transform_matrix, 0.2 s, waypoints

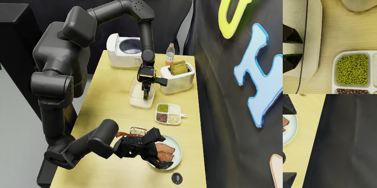R 477 -322 222, 78 23 -58, 27 -96 -2, 108. L 352 139 43, -1 0 -100, -11 -99 0, 23. Camera 360 -706 1071, -3 65 -76, 100 5 0
right matrix: 0.562 0.268 0.783 0.477 0.137 -0.963 0.232 -0.322 0.816 -0.023 -0.578 0.222; gripper: 0.108
left matrix: 0.994 -0.111 -0.007 0.352 -0.111 -0.994 -0.002 0.139 -0.007 0.003 -1.000 0.043; gripper: 0.023

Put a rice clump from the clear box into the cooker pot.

left matrix: 0.994 -0.112 -0.003 0.353 -0.112 -0.994 -0.002 0.138 -0.003 0.002 -1.000 0.038; gripper: 0.024
